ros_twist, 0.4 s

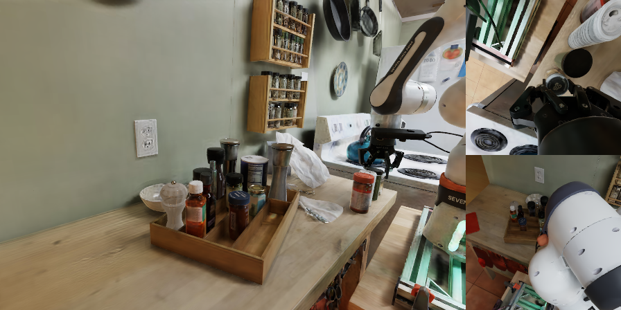R 225 -199 72, -4 4 -100, 87 48 -1, 56. Camera 59 753 327, 66 -71 -24, -73 -69 3

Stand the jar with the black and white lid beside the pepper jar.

twist: {linear: {x: 0.001, y: 0.001, z: 0.001}, angular: {x: 0.00, y: 0.00, z: 0.00}}
gripper: {position: 0.016}
